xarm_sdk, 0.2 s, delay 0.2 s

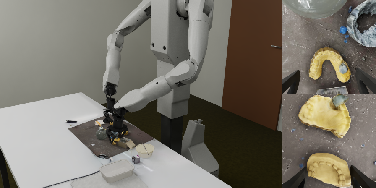R 415 -131 24, 5 26 -96, 99 -16 1, 61. L 526 104 26, 5 -17 -98, -96 -27 -1, 80. Base. Head 0 57. Camera 1298 1519 901, -53 -78 -34, -83 56 0
right.set_servo_cartesian([415.0, -130.7, 23.6, 179.6, -15.6, 81.1])
right.set_gripper_position(579)
left.set_servo_cartesian([526.3, 103.8, 25.6, -179.6, -10.4, -74.6])
left.set_gripper_position(757)
base.move(0.0, 0.0, 0.0)
head.move(0.0, 57.3)

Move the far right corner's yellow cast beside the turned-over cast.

right.set_servo_cartesian([415.4, -129.9, 18.0, 179.6, -15.6, 81.1])
right.set_gripper_position(449)
left.set_servo_cartesian([526.0, 102.7, 18.6, -179.6, -10.4, -74.6])
left.set_gripper_position(777)
head.move(0.0, 57.4)
